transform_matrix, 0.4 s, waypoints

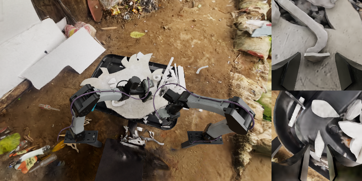R 131 -186 36, -22 31 -93, 88 47 -5, 33. L 285 -53 65, 24 -84 -48, -95 -30 5, 69. Camera -150 19 961, 46 3 -89, 1 -100 -2
right matrix: -0.423 0.879 -0.220 0.131 0.826 0.474 0.306 -0.186 0.373 -0.052 -0.926 0.036; gripper: 0.033
left matrix: 0.184 -0.953 0.239 0.285 -0.445 -0.298 -0.844 -0.053 0.876 0.049 -0.479 0.065; gripper: 0.069

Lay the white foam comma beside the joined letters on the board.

right matrix: -0.429 0.875 -0.224 0.131 0.822 0.481 0.305 -0.184 0.374 -0.053 -0.926 0.036; gripper: 0.000
left matrix: 0.185 -0.952 0.243 0.285 -0.445 -0.302 -0.843 -0.052 0.876 0.047 -0.479 0.067; gripper: 0.031
